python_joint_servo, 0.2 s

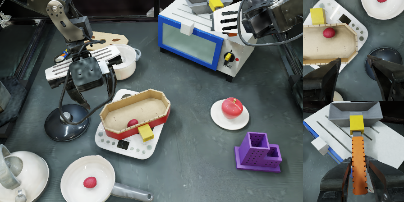R joints 8 -12 41 -61 72 115, 137 -177 186, 82 16 -55, 19 -98 0, 21. L joints -5 -5 30 -14 55 67, -62 134 117, -22 -15 -96, -42 91 -5, 44. Camera -425 2 559, 63 2 -77, 1 -100 -2
right.servo_j([0.134, -0.205, 0.720, -1.060, 1.255, 2.003])
right.gripper.move(0.021)
left.servo_j([-0.080, -0.088, 0.523, -0.239, 0.954, 1.173])
left.gripper.move(0.044)

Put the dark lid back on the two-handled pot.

right.gripper.move(0.000)
left.servo_j([-0.120, -0.181, 0.640, -0.140, 0.961, 1.141])
left.gripper.move(0.045)
